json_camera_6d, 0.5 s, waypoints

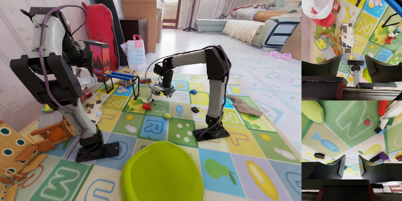R 120 -41 784, -7 78 62, -69 -49 53, 45. L -352 -133 558, -10 41 91, 98 -12 16, 87. Camera 550, 0 -78 -63
{"right": {"position": [0.120, -0.041, 0.784], "rotation": [-0.719, 0.393, -0.573, -0.691, -0.488, 0.533], "gripper": 0.045}, "left": {"position": [-0.352, -0.133, 0.558], "rotation": [-0.173, -0.903, 0.392, 0.980, -0.118, 0.160], "gripper": 0.087}}

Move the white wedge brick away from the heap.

{"right": {"position": [0.021, -0.040, 0.805], "rotation": [-0.639, 0.381, -0.669, -0.766, -0.400, 0.504], "gripper": 0.029}, "left": {"position": [-0.352, -0.133, 0.558], "rotation": [-0.173, -0.903, 0.392, 0.980, -0.119, 0.160], "gripper": 0.087}}
